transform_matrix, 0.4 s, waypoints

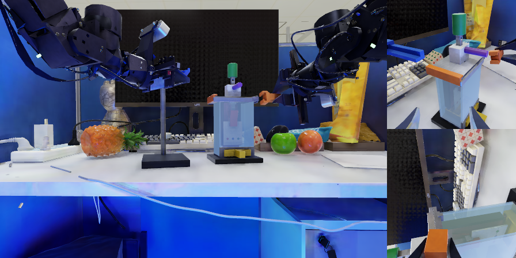R 524 -220 165, 92 30 -23, -23 -3 -97, 16. L 476 18 200, 67 -74 -6, -74 -68 0, 41. Camera -38 -13 99, 100 0 -2, 0 -100 -1
right matrix: 0.303 -0.230 0.925 0.524 -0.952 -0.031 0.304 -0.220 -0.041 -0.973 -0.228 0.165; gripper: 0.016
left matrix: 0.037 -0.737 0.675 0.476 -0.046 -0.676 -0.736 0.018 0.998 -0.004 -0.059 0.200; gripper: 0.041

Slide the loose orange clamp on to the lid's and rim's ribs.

right matrix: 0.308 -0.213 0.927 0.527 -0.951 -0.033 0.308 -0.220 -0.035 -0.977 -0.213 0.170; gripper: 0.000
left matrix: 0.038 -0.738 0.674 0.476 -0.046 -0.675 -0.736 0.018 0.998 -0.003 -0.060 0.199; gripper: 0.042
